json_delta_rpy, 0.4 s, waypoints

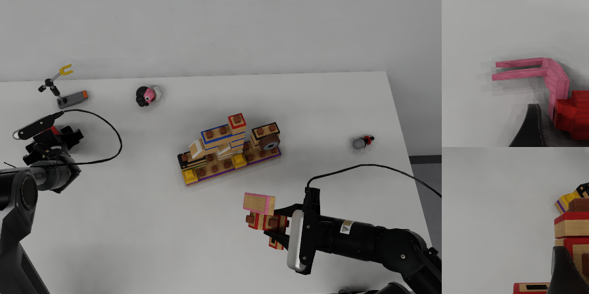R 156 -106 199, 36 73 -59, 92 -19 33, 31. L 456 415 19, 72 43 -55, 50 -87 -2, 60. Camera 5 1 853, 43 -3 -90, -6 -100 1

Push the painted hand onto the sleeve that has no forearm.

{"right": {"position": {"x": 0.6, "y": -0.2, "z": -0.2}, "rotation": {"roll": -0.2, "pitch": 0.0, "yaw": 0.0}, "grip": 0.19}, "left": {"position": {"x": 0.3, "y": 0.2, "z": 2.5}, "rotation": {"roll": -0.2, "pitch": -0.4, "yaw": 0.2}, "grip": 0.57}}
